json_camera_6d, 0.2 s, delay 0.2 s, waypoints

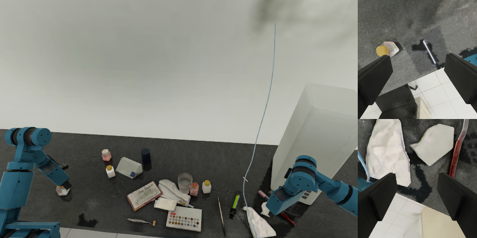R 410 392 715, 0 83 56, 90 -24 36, 50. L -500 273 735, 3 73 68, 85 34 -40, 64. Base. Camera 802, 1 -83 -55
{"right": {"position": [0.410, 0.392, 0.715], "rotation": [-0.435, -0.500, 0.749, 0.901, -0.241, 0.362], "gripper": 0.050}, "left": {"position": [-0.500, 0.273, 0.735], "rotation": [0.526, -0.588, 0.614, 0.850, 0.341, -0.401], "gripper": 0.064}, "base": [0.000, 0.000, 0.000]}

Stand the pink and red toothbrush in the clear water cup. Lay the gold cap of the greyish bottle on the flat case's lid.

{"right": {"position": [0.410, 0.392, 0.715], "rotation": [-0.439, -0.502, 0.745, 0.899, -0.239, 0.368], "gripper": 0.050}, "left": {"position": [-0.500, 0.273, 0.735], "rotation": [0.525, -0.591, 0.612, 0.850, 0.343, -0.399], "gripper": 0.064}, "base": [0.018, -0.009, 0.008]}
